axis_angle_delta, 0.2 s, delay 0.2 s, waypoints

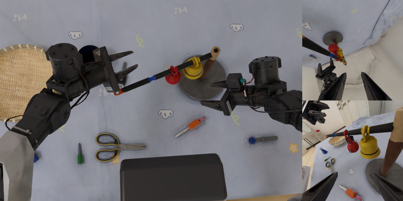R 370 -155 187, 27 72 -64, 75 -57 -34, 71. L 442 62 315, 43 -84 -33, 84 24 48, 32. Camera 168 32 1002, 23 -2 -97, -8 -100 0

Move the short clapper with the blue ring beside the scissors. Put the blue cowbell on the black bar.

right position: -1.4 -4.9 -2.0; rotation: -0.73 -0.19 0.66 5.3; gripper: 7.2
left position: -0.3 3.0 -2.0; rotation: 0.91 -0.41 0.10 9.3; gripper: 3.2
